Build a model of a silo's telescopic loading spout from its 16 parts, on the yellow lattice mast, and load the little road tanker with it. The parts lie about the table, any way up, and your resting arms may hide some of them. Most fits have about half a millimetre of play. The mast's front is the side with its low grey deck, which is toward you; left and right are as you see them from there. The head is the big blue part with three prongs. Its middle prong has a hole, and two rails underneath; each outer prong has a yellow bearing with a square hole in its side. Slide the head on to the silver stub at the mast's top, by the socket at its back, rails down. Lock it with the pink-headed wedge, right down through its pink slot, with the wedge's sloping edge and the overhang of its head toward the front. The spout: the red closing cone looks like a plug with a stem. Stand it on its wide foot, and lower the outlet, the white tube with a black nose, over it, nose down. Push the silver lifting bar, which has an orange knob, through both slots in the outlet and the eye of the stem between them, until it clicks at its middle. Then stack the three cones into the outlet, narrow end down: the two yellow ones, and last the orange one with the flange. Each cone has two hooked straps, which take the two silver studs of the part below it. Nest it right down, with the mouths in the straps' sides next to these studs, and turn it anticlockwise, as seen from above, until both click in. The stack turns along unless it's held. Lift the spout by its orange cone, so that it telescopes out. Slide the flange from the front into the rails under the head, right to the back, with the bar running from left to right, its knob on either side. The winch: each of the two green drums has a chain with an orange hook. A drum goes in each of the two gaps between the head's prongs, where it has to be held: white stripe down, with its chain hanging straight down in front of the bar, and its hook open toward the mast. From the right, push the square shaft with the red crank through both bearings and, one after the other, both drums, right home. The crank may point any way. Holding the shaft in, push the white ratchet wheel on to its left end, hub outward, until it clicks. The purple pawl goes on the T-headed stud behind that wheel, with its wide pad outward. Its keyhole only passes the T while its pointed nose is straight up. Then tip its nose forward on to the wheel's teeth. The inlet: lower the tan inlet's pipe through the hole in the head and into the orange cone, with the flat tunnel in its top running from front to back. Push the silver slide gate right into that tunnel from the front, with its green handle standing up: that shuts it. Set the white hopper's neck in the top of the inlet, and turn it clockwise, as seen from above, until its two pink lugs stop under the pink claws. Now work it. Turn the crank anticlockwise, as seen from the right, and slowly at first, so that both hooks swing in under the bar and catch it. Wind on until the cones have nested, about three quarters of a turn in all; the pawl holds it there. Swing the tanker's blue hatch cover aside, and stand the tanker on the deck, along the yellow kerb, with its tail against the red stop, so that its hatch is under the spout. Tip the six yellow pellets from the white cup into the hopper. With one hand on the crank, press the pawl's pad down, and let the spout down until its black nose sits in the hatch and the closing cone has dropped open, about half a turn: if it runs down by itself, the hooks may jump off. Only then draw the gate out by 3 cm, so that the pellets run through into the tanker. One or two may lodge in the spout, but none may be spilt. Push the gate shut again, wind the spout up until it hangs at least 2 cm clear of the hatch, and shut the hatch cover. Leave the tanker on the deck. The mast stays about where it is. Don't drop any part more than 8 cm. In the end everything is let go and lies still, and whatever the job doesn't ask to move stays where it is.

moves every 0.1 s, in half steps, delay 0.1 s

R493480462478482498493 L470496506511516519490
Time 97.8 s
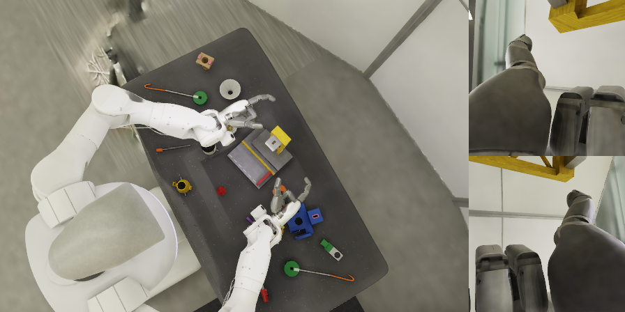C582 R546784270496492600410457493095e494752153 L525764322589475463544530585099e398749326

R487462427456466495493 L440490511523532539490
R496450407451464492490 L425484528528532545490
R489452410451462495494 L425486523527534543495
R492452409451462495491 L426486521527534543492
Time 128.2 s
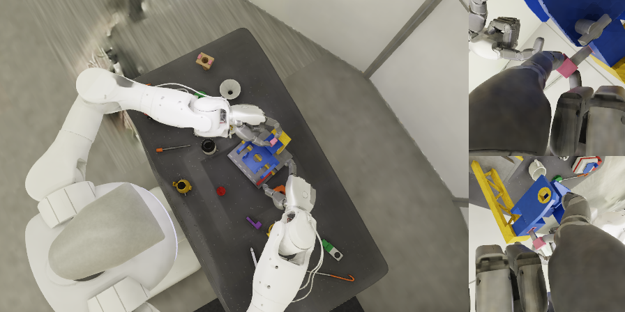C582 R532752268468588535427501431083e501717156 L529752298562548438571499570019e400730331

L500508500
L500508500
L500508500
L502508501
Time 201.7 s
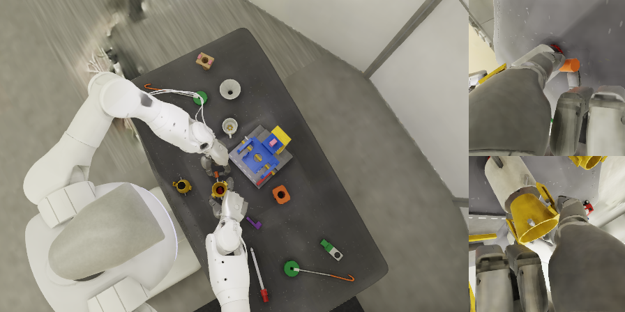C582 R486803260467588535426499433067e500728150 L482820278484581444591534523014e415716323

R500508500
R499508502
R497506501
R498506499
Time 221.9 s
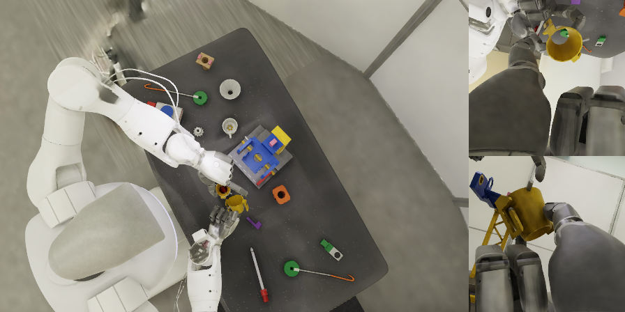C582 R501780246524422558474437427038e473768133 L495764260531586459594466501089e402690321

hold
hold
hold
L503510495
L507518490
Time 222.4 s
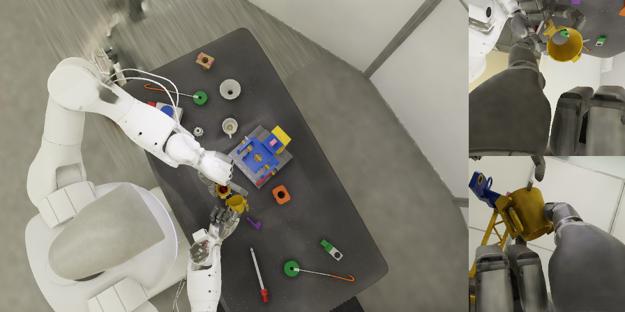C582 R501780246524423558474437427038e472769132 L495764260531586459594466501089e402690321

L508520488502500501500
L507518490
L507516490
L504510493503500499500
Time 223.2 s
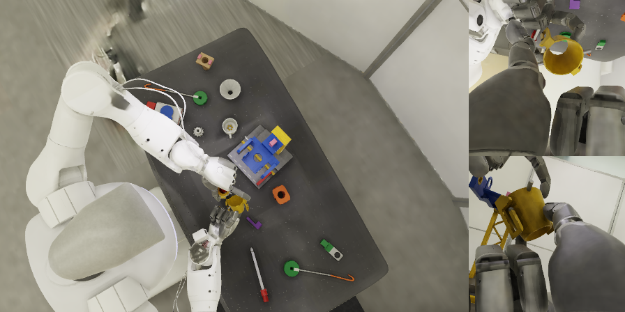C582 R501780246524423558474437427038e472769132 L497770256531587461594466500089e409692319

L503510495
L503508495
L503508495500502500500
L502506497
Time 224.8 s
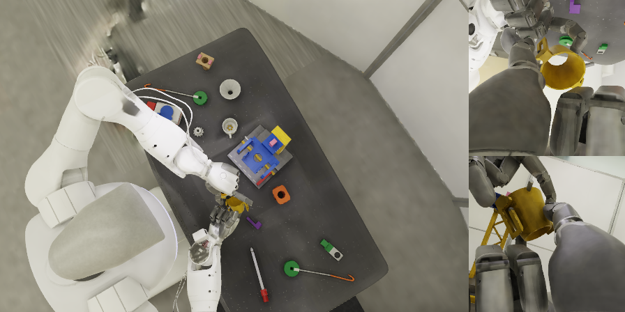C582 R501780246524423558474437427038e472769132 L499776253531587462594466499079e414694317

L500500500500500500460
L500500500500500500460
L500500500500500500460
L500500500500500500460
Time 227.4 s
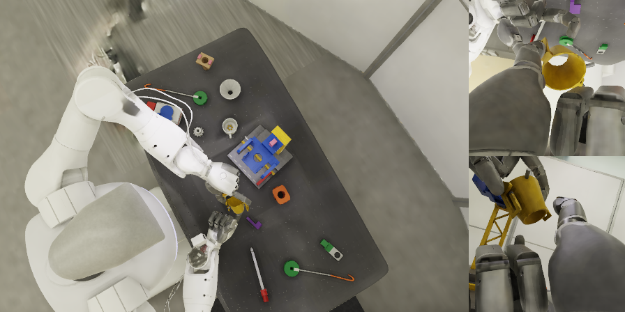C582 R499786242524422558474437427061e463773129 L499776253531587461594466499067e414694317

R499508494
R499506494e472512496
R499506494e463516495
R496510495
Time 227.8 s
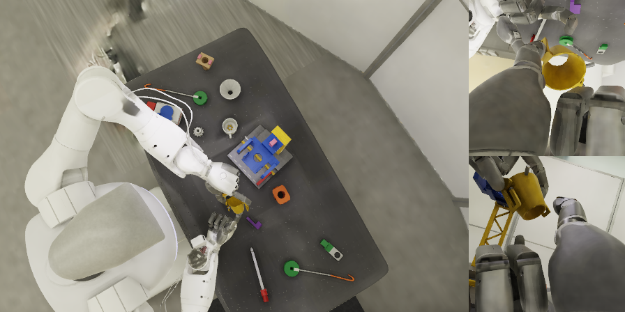C582 R498788240524422558474437427061e458775128 L499776253531587461594466499067e414694317

R498506496
R499506494
R499506494e468512498
R499506494e461514498
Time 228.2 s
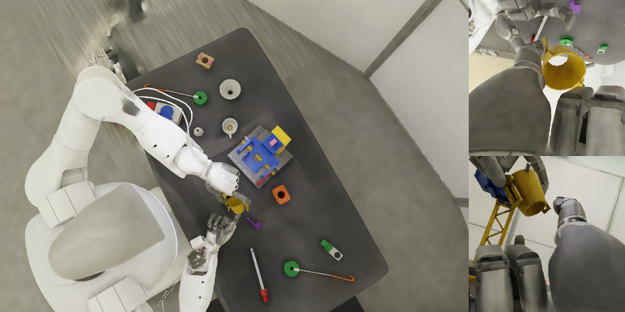C582 R498789240524422558474437427061e455776128 L499776253531587461594466499067e414694317

R496508495
R499506494
R499506494
R499504497e481506500
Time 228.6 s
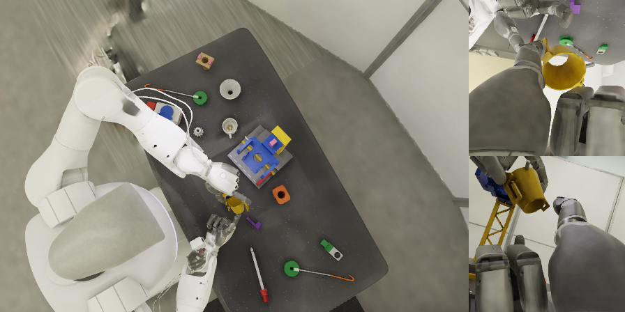C582 R497790239524423558474437427061e451777127 L499776253531587461594466499067e414694317

Re481506500
hold
hold
hold
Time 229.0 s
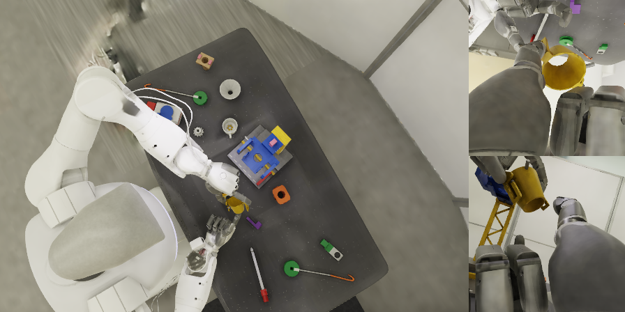C582 R497791238524422558474437427061e449778127 L499776253531587461594466499067e415694317

R502514504473488494486 L493514510518520498490
R506528509447478490486 L484528521538540496490
R509528508439474487479 L480534523544546495490
R506524509439474487486 L479534522544546495490
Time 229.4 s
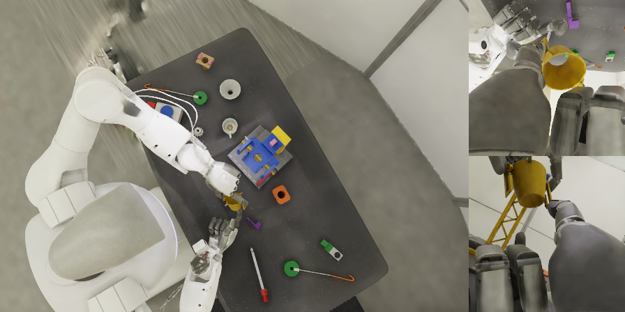C582 R498795240513439578478421442044e455772123 L497780256527592472591466475067e416691314

R507524507439474487480 L479536522544544495490
R509524508441474488487 L480534523544544495490
R509526508441474488483 L481534521543546497490
R508528510439474487490 L481534521543546497490
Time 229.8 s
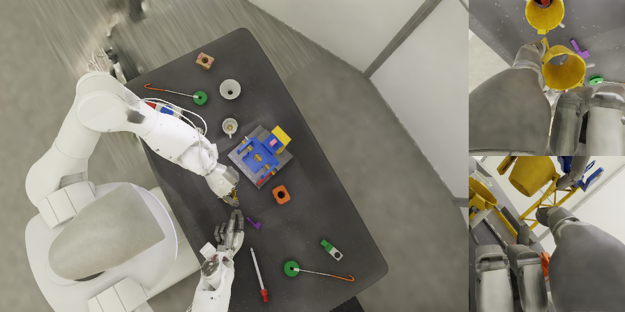C582 R499800242491479597478405478014e466761119 L493787261524597495575478437067e420687307

R508538510439474487492 L479534522543546497490
R510546511441474488500 L479534522544546495490
R510560511441474488500 L488520511525526497490
R510570514442474486500e612430585 L497504501506506499490
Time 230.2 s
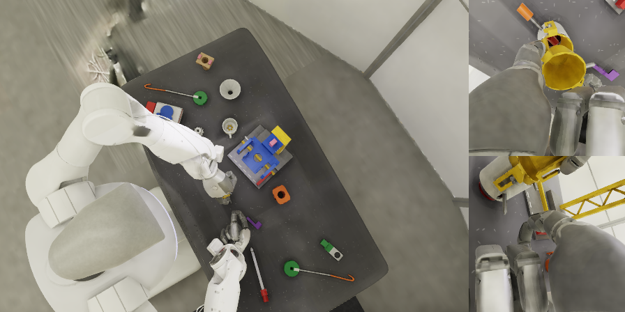C582 R499811244472526592470406517000e476756125 L489794265529594515550499414067e424684300

R511536509468486491500 Le495508516
R513512501485494493500e536466528 Le495508516
R509500501
hold
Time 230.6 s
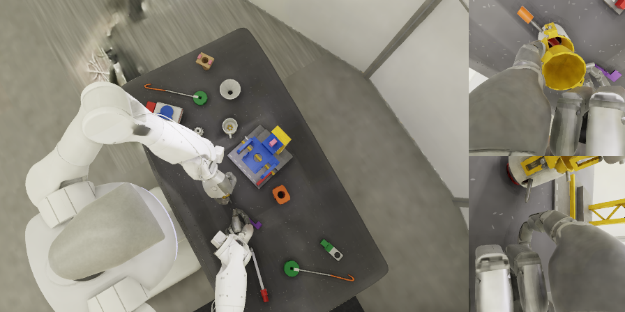C582 R501818245466545583463413532000e488749134 L489794265530594516549499413067e424684300

hold
hold
R498500503
R497502505 L500502500
R498504506 L500504500
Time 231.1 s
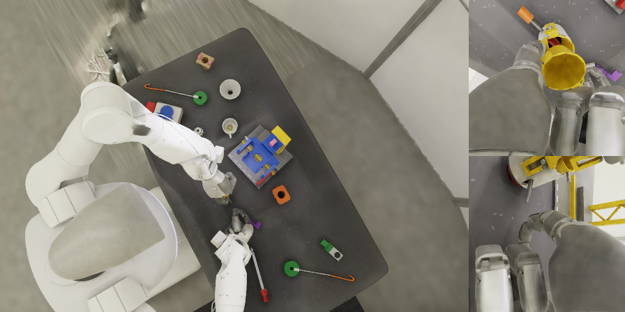C582 R500818246466545583463413532000e489749135 L489795265530594516549499413067e424684301

R498504506e515484514
R497502508e519478515 L502502501
R502498508 Le497508512
R500502507 L502502501e496508514
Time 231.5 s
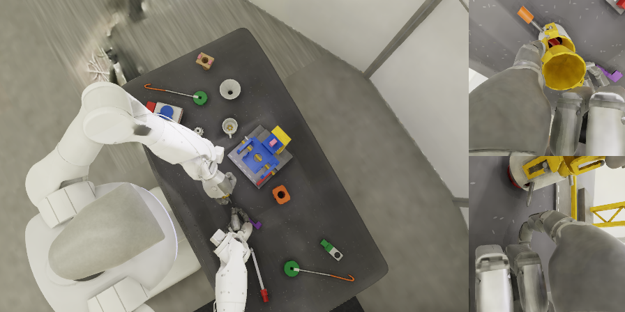C582 R500819247466545582463413532000e491747137 L489795265530594516549499413067e424685301

R500502507500498500500
R498502506e515480514 L500502500
R498502506e517476518 L500502500
R502498508 L502502501
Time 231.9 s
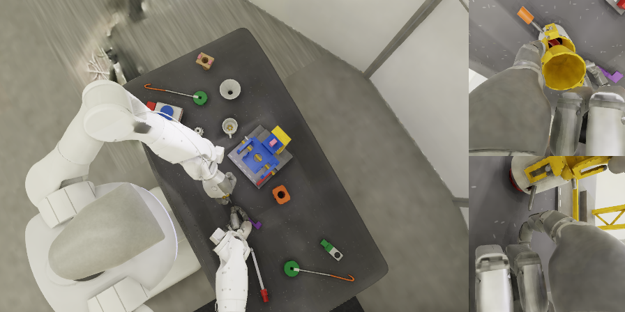C582 R499820248465545582463413532000e492745139 L489795265529594516549499413067e424686302

R497502508 L502502501
R498502506 L500502500
R498502506e512482515 L500502500
R498502506500498500500e514478519 L500502500
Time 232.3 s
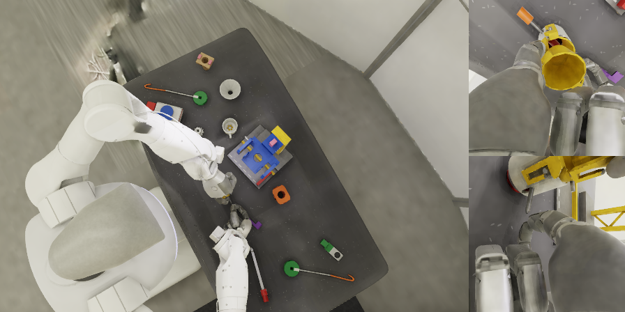C582 R498820249465545582463413532000e494744141 L489796265530594516549499413067e424686302

R503498509 L502504501
R500502507
R498502506 L500502500
R497502508e509486515 L500502500
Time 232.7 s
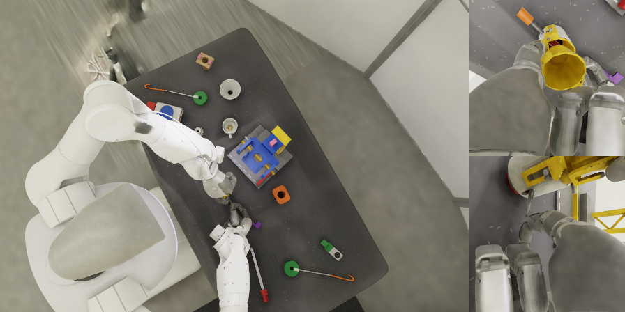C582 R498820251464545582463413532000e496742144 L489796265529594516549500413067e424686303

R497502508e511484519 L500504500e496506509
R500500507499498497500 Le496506509
R498502506
R498502506 L500502500
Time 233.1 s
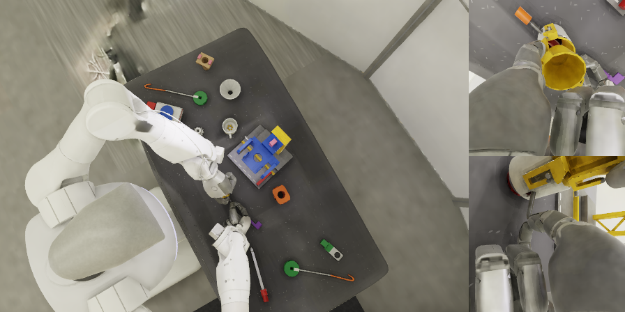C582 R498821252463545581462413531000e497740147 L489797265530594516549499413067e424687304

R498504506 L500504500
R498504506e508488517
R497502508e510484518 L502502501
R501498506
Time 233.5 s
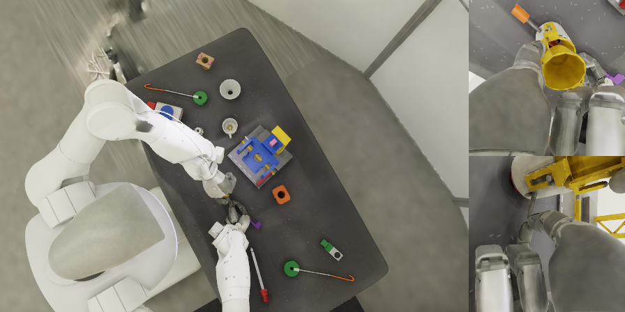C582 R497822253463546581462413532000e498739149 L489798265530594516549499413067e425688304

R500502504 L500504500
R498502506500498500500 L500506500
R497502508 L500506500
R498502506 L500506500
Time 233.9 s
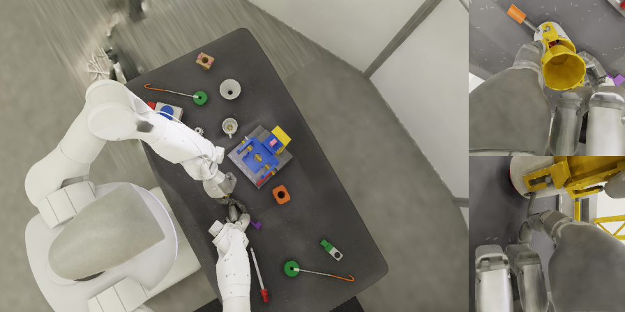C582 R497822255463546581462413531000e499739151 L489798265529594516549499413067e425688304

R498504506e506490516 L500506500
R498502503e507488514 L500504500
R500498504 L501504498
L501506498
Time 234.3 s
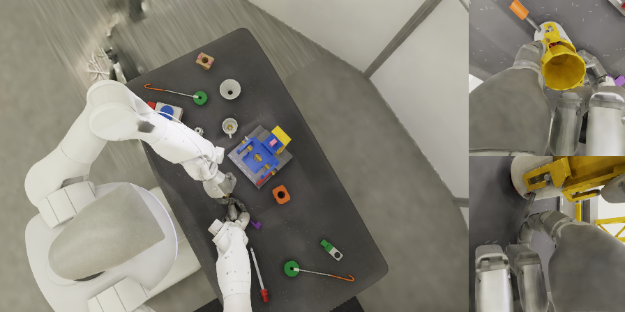C582 R497823256463546581462413531000e499738153 L489799265529594516549500413067e425689304

L500508500
L500508500
L501504498
L501504498
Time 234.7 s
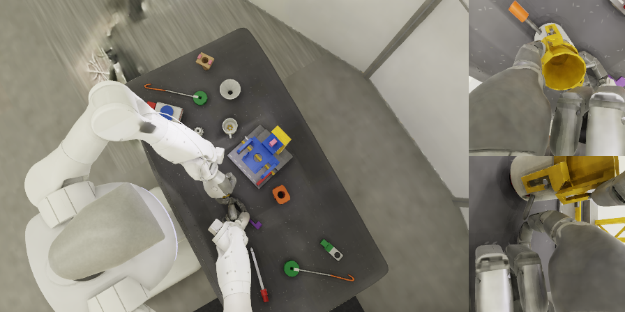C582 R497823256463546581462413531000e500737153 L489801265529594516549500413067e426690304

L500506500
Re505488508 L500508500e499510509
Re505488508 L500508500e499512509
L500506500
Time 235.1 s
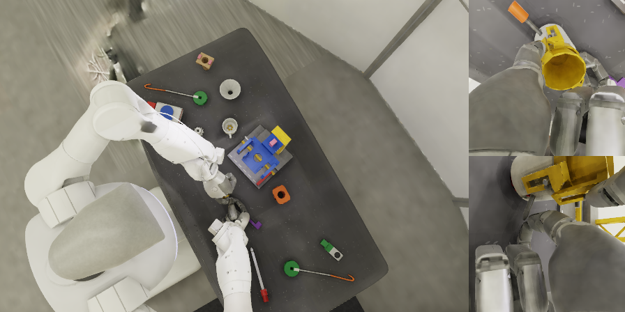C582 R497823256463546581462413531000e500737154 L489802265530594516549500413067e426691304

L502504501
L502506501
L501508498
L500500500
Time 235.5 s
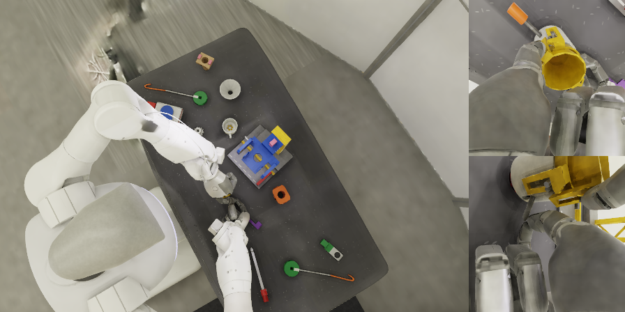C582 R497823256463546581462413531000e500736154 L489803266530594516549499413067e427692305

L500500500
L500500500
hold
hold
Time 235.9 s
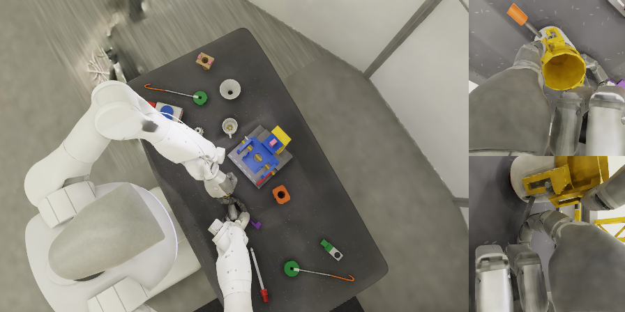C582 R497823256463546581462413531000e500736154 L489803266530594516549500413067e427692305

hold
R502498501 L497500501
R505496503 L496500502
R507496504 L497500505500502500490
R505498503 L500498504
L500498504501504498490
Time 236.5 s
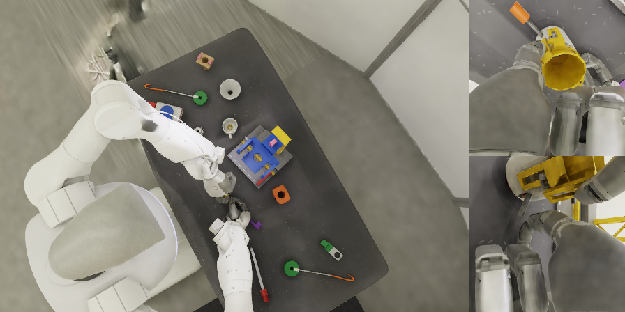C582 R498822256463546581461413531000e500736155 L489803266530594516548500413067e426692305

L498498506
L497498505500504500490
L497500505
L497500508500504500490
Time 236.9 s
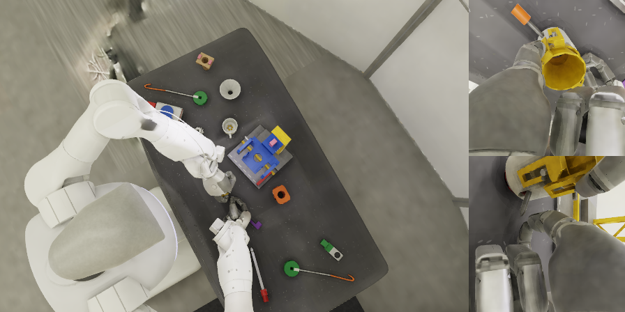C582 R498822256463546581461413531000e500736155 L488803267530594515546500411067e426692305

L498500506
Re503490507
Re503490507
hold
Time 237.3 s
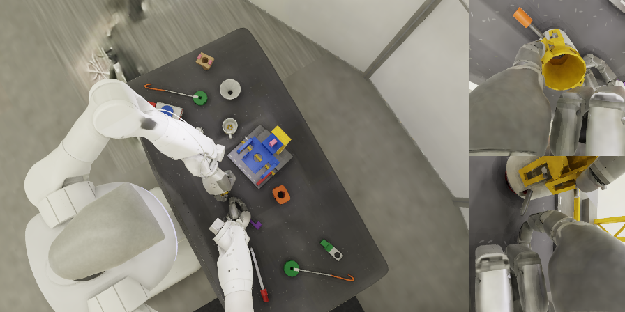C582 R498822256463546581462413531000e500735155 L488803268530594515545500411067e426692306

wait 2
L500502500
L500506500
L500506500
L500506500
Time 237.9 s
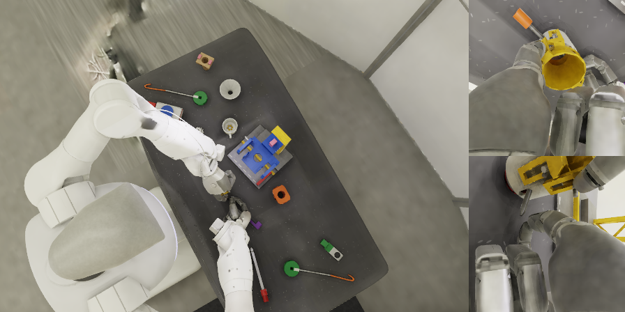C582 R498822256463546581462413531000e501735156 L488804268531594515545500411067e426692306

L500508500
L500508500
L500504500
hold
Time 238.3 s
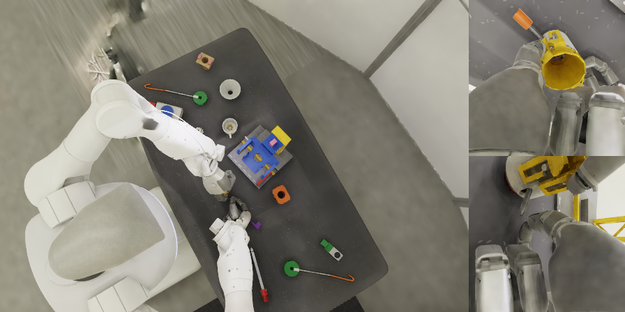C582 R498822256463546581462413531000e501735156 L488805268531594515545500411067e426693306

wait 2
R499500502
R497500505 L500502500
R496502507
R497502505
R498502503 L500502500
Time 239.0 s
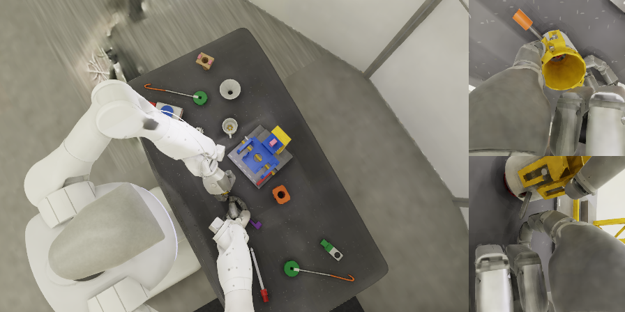C582 R497822257462546581462413531000e501735156 L488805268531594515545500411067e427693306

R495502504
R495502504 L498502499
R500500500 L500500500
R500500500
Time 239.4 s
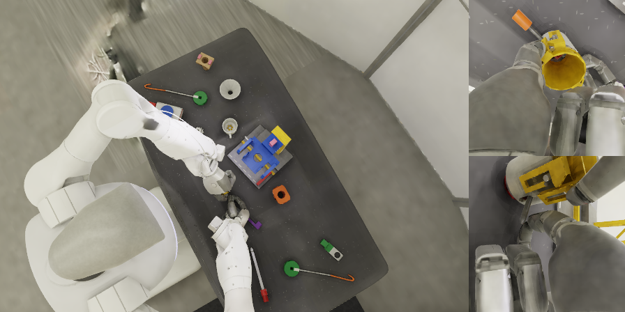C582 R496822258462546581462413531000e501735157 L488805268531594515545500411067e427693306

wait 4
R496500500 L498500499500490500490
R494500498 L497500501500482500490
R496502500 L499500502500482500490
L499500502500478500490
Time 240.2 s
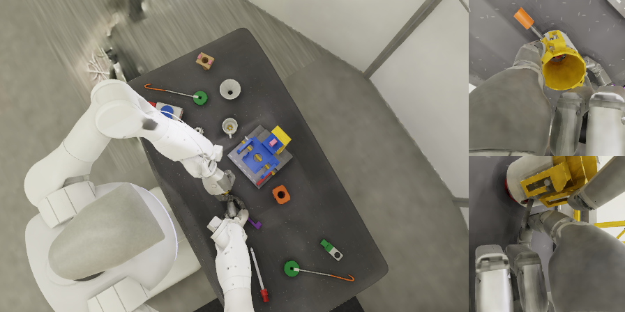C582 R496822258463546581461413531000e501735157 L488805268529594517552499414067e426693306

L497500501500472500490
L497500501500472500490
L497500501500472500490
L498500503500470500490
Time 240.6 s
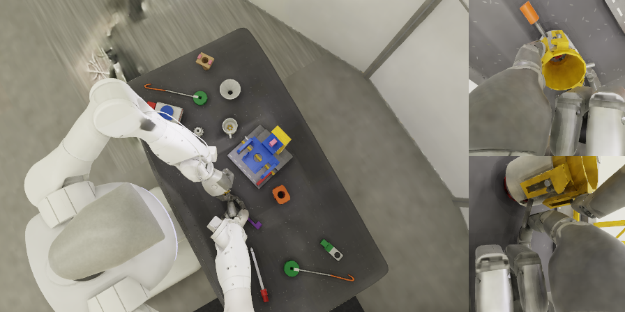C582 R496822258463546581461413531000e501735157 L487805268525594522567499426067e426693306

R500500500 L500500500500500500490
L500500500500500500490
L499500502500492500490
L499500502
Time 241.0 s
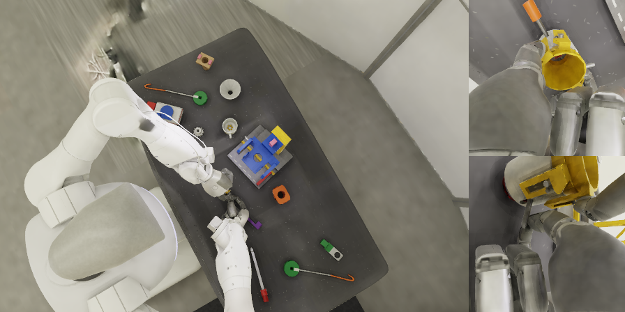C582 R496822258463546581461413531000e501735157 L487805268524594523572499431067e425693307

hold
hold
L499500502500490500490
L499500502500478500490
L499500502500476500490
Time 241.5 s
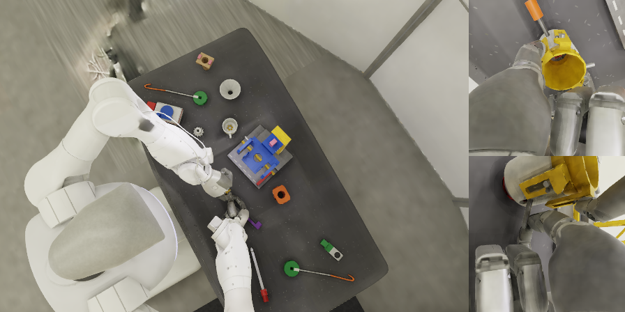C582 R496822258463546581461413531000e501735157 L487805268522594525577499436067e425693307

L497500501500476500490
L497500501500476500490
L499500502500476500490
L499500502500476500490
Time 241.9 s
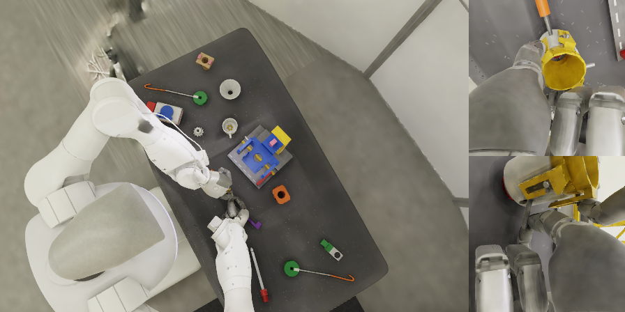C582 R496822258463546581461413531000e501735157 L487805268517594528587499450067e425693307

L500500500500500500490
L500500500500500500490
L499498502500494500490
hold
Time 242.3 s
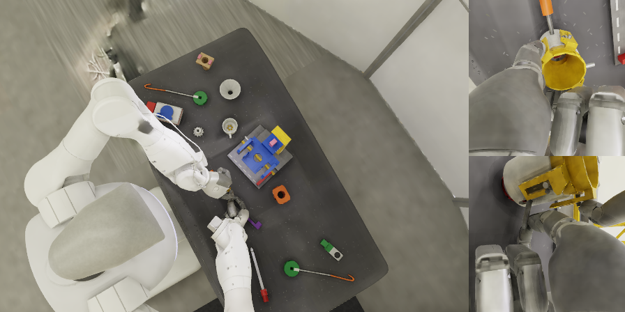C582 R496822258463546581462413531000e501735157 L486805268516595529590499456067e425693307

hold
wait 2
R510494495
R520486491
R516490494
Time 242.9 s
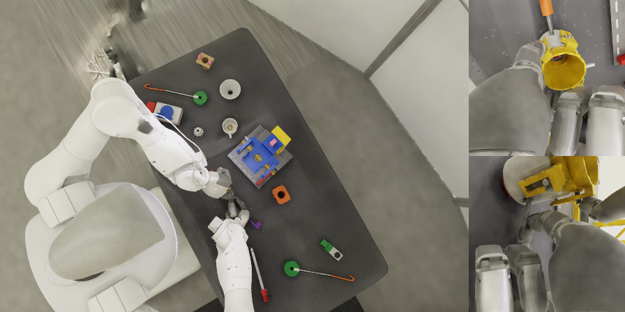C582 R497822258462546581462413531000e501735156 L486805268515594529590499456067e425693307

R511490490
R511484483
R515480481
R516482482
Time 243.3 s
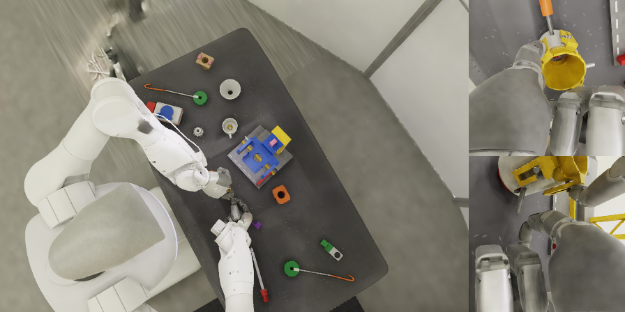C582 R499819255462546581462413531000e500732153 L486805268515594529590499456067e425693307

R515482484501502498514 L498500499500492500490
R513480484501500498506 L498500499500486500490
R514480483 L499500497500484500490
R515480484e498474489 L499500497500486500490
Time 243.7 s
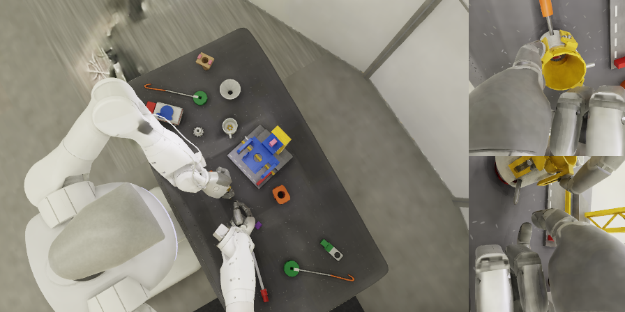C582 R502815251463545581461413531005e500729149 L486805268514594530593499463067e425694307

R508488491e501478498 L498500499500492500490
R508484495501500498509 L498500499500492500490
R509482494501500498509 L498500499499490502490
R510482492500502500505 L499502497499490502490
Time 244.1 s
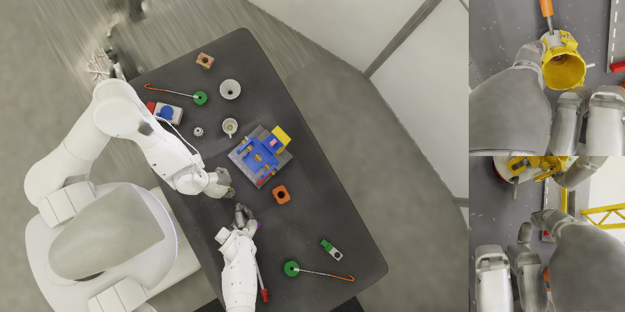C582 R503812249463545581461413531007e499726147 L486805268511594531595499470067e426694307

R508484491 L499502497500490500490
R507486493 L498500499500490500490
R509488494e500480500 L498500499500492500490
R505490496e501480503
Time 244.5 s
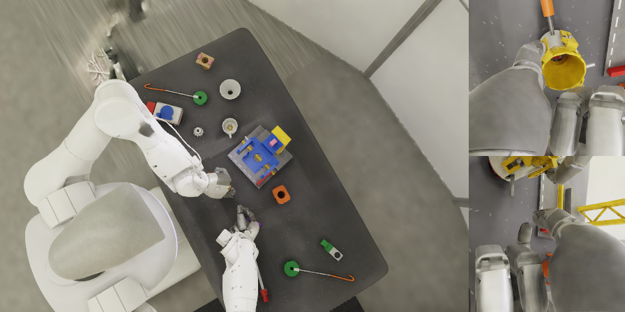C582 R505809247463546581462413532009e498724145 L486805268509594532597499477067e426695307

R506488499501498498510 L499500497500496500490
R507490497501500498510 L498500499500494500490
R507490497501500498506 L498500499500494500490
R505490496 L499500497500494500490e508490484
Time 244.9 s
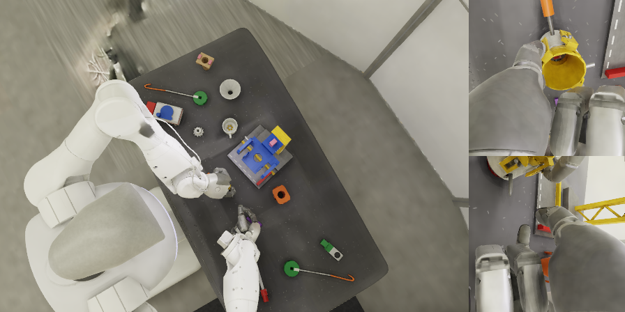C582 R506808246463545581462413531018e498721145 L486805268508594532598499481067e427695307

R504492498 L499500497500494500490e509488482
R504492498e501482506
R504492498e501480506 L500500500497496501490
R506490499
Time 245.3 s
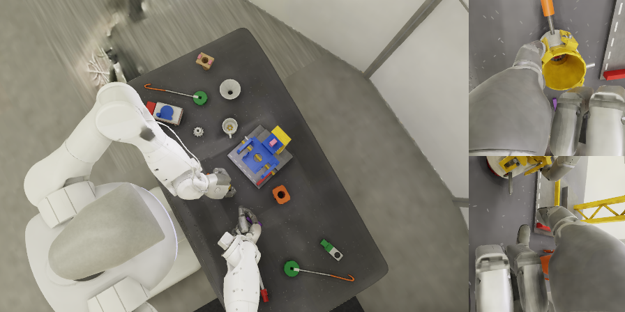C582 R506806246463545581462413531018e498719145 L486805268506594533599499484067e428694304

R504492498 L499500497500496500490e507492485
R504492498 L499500497500496500490e509490482
R504492498 L501500498500496500490
R504492498
